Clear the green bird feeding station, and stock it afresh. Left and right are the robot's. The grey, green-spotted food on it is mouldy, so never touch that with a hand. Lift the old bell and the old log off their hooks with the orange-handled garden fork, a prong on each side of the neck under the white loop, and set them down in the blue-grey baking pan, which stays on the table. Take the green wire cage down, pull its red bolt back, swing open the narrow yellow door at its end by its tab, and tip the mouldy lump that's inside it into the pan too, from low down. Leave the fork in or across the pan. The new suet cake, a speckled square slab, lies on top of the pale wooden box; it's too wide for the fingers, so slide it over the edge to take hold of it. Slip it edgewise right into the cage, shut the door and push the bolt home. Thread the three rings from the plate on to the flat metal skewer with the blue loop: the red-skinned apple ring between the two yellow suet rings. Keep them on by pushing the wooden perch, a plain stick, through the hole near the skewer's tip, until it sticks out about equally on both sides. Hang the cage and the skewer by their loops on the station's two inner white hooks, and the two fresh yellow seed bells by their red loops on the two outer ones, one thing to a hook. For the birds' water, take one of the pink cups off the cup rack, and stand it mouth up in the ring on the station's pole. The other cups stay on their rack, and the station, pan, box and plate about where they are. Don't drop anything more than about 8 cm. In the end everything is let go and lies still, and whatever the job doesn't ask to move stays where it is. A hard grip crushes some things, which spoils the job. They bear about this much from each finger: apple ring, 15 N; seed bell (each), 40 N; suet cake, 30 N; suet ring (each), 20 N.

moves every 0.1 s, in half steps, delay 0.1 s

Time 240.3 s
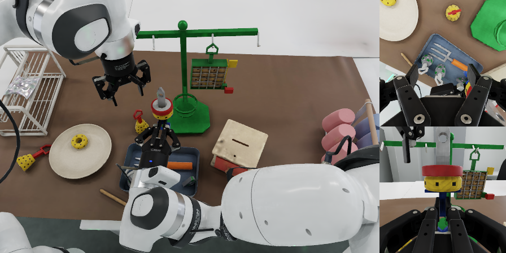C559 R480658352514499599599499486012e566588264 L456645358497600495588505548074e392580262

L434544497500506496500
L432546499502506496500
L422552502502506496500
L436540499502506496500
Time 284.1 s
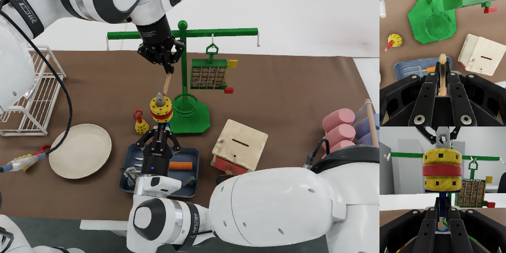C559 R480658351513483598599499487012e560592265 L487635377521598496597479485009e410583278

L480502493
L480500495
L482500497
L486500501
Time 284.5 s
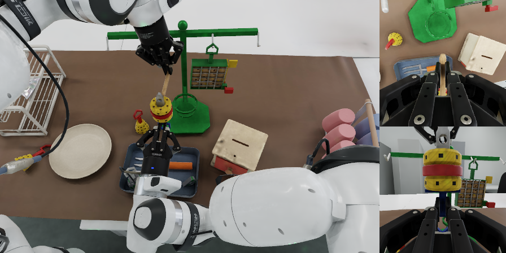C559 R480658351513483598599499487012e560592265 L486635376521598496597478485009e409583277

L492502502
L496502504
L500502504
L500500504
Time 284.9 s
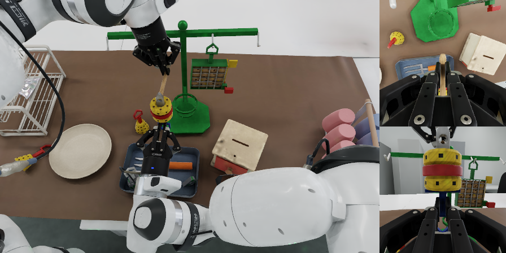C559 R480658351513483598599499487012e560592265 L484635375521598497597479486009e408582276

L500500504
L500500506
L500500504
L502500504
L502500504
L502500504
L502500504
L502500502
L502500500498502500490
L502500496
L502500492
L501500488
L501500484
L499500480
L497500478
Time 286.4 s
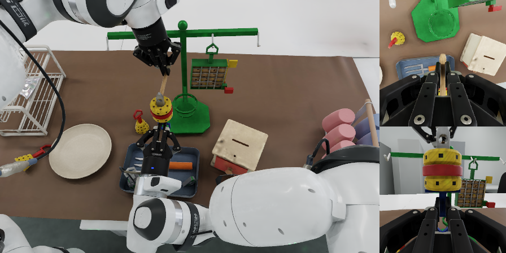C559 R480658351513483598599499487012e560592265 L484635375520598497597480486009e408582276

L495500474
L495500472
L493500468
L490500466
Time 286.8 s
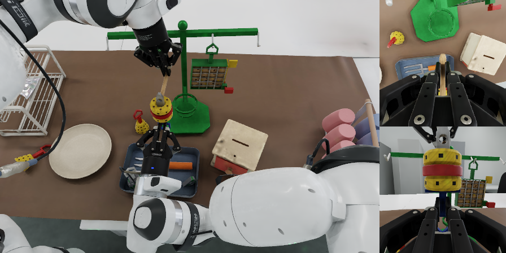C559 R480658351513483598599499487012e560592265 L485635374520598497597480486009e408582275

L490498464
L490498464
L492498466
L493500468
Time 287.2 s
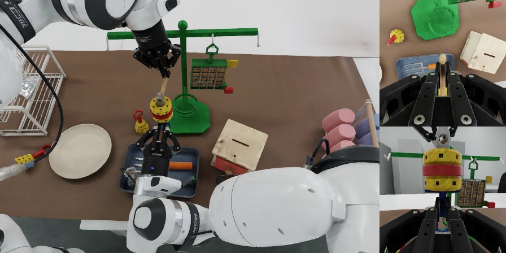C559 R480658351513483598599499487012e560592265 L484635373520598497597480486009e407582274

L495500472
L495502474
L495502478
L495500480
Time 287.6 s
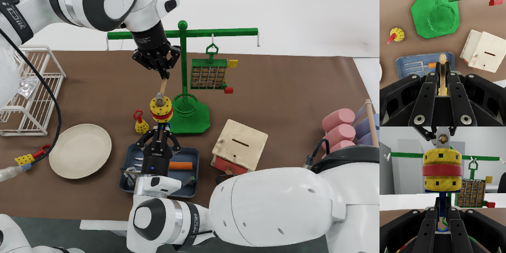C559 R480658351513483598599499487012e560592265 L484635372520598497597480486009e406582273

L497500480
L497500480
L497500482
L497500486
L498500494
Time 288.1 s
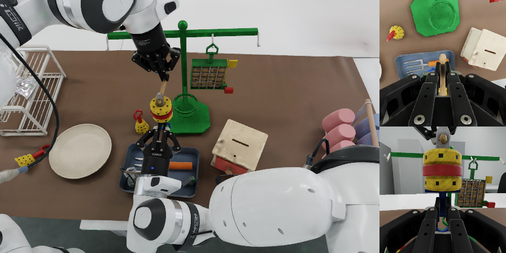C559 R480658351513483598599499487012e560592265 L484635369520598496597480486009e405581272

hold
L498500504
L500500506
L500500506
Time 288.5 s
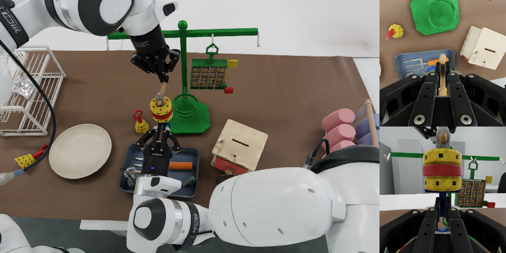C559 R480658351513483598599499487012e560592265 L483635368520598496597480486009e404581271

L500500506
L500500506
L500500506
L500500506
L500500506
L500500502
L500500500
L500500494
L500500490
L497500484
L497500478
L497500472
L494500466
L494500462
L492500462
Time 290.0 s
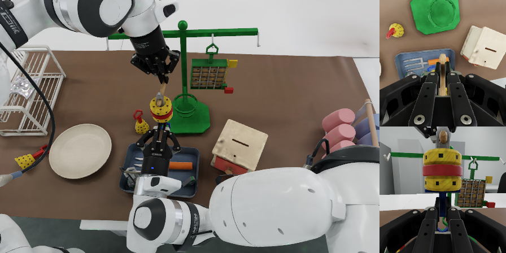C559 R480658351513483598599499487012e560592265 L483635367519598496597480486009e403581270

L492500462
L494500464
L495500470
L495500472
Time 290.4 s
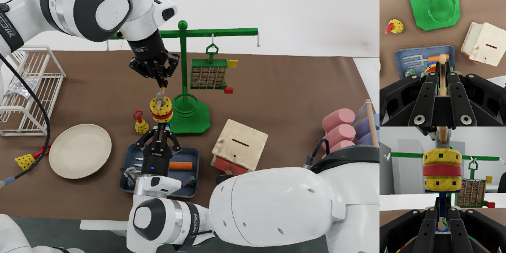C559 R480658351513483598599499487012e560592265 L483635364519598496597480486009e401580268

L495500472
L495500474
L495500476
L497500480
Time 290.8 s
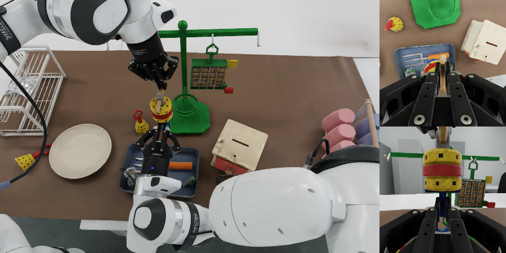C559 R480658351513483598599499487012e560592265 L482635362519598496597480486009e400580267

L497500482
L497500484
L497500486
L497500486
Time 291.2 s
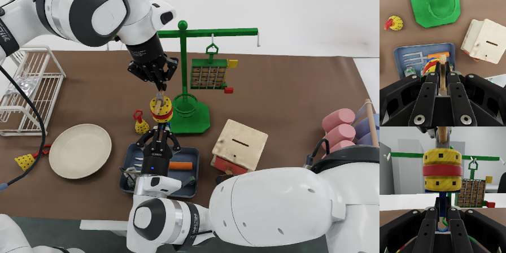C559 R480658351513483598599499487012e560592265 L482635361520598496597480486009e399580266

L498500490
L500500494
hold
hold
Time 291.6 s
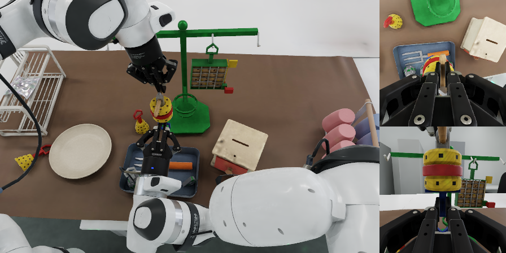C559 R480658351513483598599499487012e560592265 L482635359520598496597480486009e398580265

hold
hold
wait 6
L500500502500502500514
L500500502500502500513
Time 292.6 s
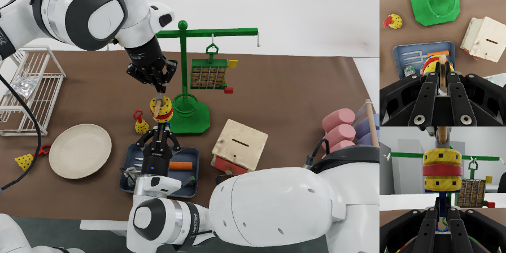C559 R480658351513483598599499487012e560592265 L482635359520598496597480486009e398580265

L500500502500502500513
L502500502500502500505
hold
hold
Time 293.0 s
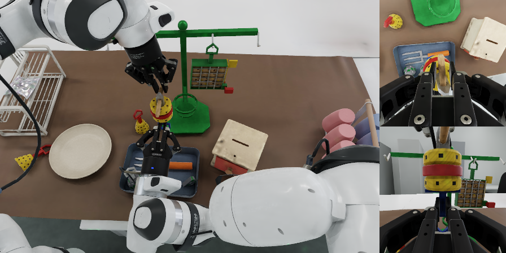C559 R480658351513483598599499487012e560592265 L482635359520598496597480486023e398580265

hold
hold
hold
hold
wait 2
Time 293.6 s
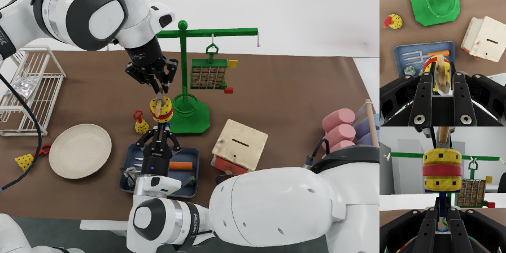C559 R480658351513483598599499487012e560592265 L482635359520598496597480485023e398580265

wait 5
L498494502
L496488504
L491472512
L483458519
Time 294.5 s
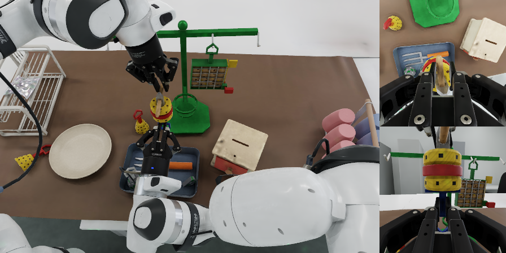C559 R480658351513483598599499487012e560592265 L482634360520598497597479485023e398580265

R500500500500500494490 L457464520498504502515
R500500500499500488490 L435478519498506504515
R500500500497500478490 L418506510498510504514
R500500500497500470490 L408528500500510506500
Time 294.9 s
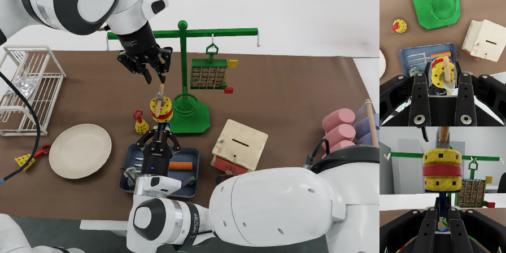C559 R480658351513483598599498487012e560592265 L477629363520598497596480483037e398580266

R500500500496500464490 L401540488500512506500
R502498500497498472490 L425536477500508504500
R502496502497498470490 L422538467500508502500
R502496502496496466490 L416542466502510502500
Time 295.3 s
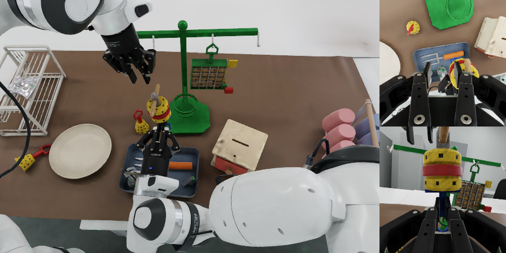C559 R480659351512484598598486486012e560592265 L467633366517599495596483478038e396580265

R504494502496496460490 L406550466504512502500
R504492500499496468490 L423542469504508500500
R504490500498494466490 L421544470504508500500
R504490500498494464490 L419546470504510500500
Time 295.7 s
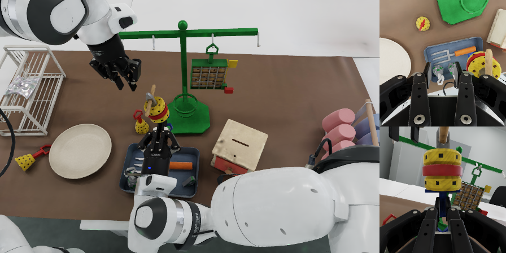C559 R480660352511485598595473486012e561591265 L456639364514599495595485473038e391580261

R502490500498494460490 L411554470504510500500
R502488502498494466490 L427544471504508500500
R502488502498492466490 L425546469504508500500
R502488502498492464490 L420546468504510500500
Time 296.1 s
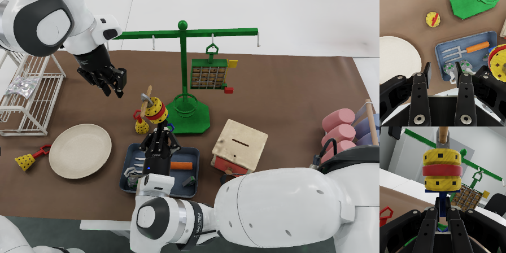C559 R480660351509487599590459486012e562590265 L446645363513599495594486468038e387580257

R502488502498492460490 L412552468504512500500
R504488502500492466490 L429544471504508500500
R502490504500492466490 L427544469506508500500
R502490504500494464490 L425546469506510500500
